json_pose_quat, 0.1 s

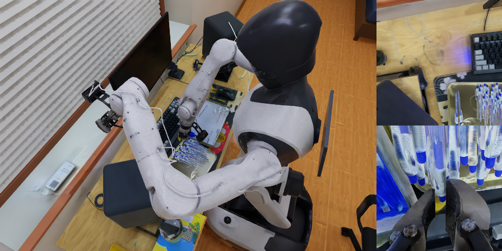R 378 2 23, 2 17 -98, 17 97 17, 8. L 559 243 439, 57 -8 -82, -14 -99 0, 120. Camera 78 581 1132, 24 -50 -83, -91 -42 -1
{"right": {"position": [0.378, 0.002, 0.023], "rotation": [0.003, 0.087, 0.992, 0.087], "gripper": 0.008}, "left": {"position": [0.559, 0.243, 0.439], "rotation": [0.020, 0.950, -0.068, 0.303], "gripper": 0.120}}

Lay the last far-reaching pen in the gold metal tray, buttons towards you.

{"right": {"gripper": 0.000}}
